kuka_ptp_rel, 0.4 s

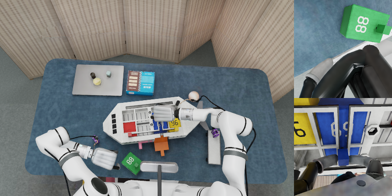R joints 78 -83 -18 -63 -108 65 -12, 407 -13 152, 33 13 -94, -16 98 8, 17, tips 3 100 118, -8 119 144, -14 80 85, -30 80 74, -46 82 67. L joints -49 -82 41 -56 136 106 25, 155 210 132, -11 -23 -97, -40 -88 26, 35, tips 9 94 125, 27 125 146, 22 86 74, 40 82 70, 57 84 61. Camera -16 50 1337, 40 0 -92, 3 -100 1

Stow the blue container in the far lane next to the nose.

R: PTP_REL {A1 0.35, A2 -1.81, A3 -0.44, A4 5.28, A5 -0.62, A6 1.09, A7 3.87}
R: GRIP(0.0)
L: GRIP(40.3)
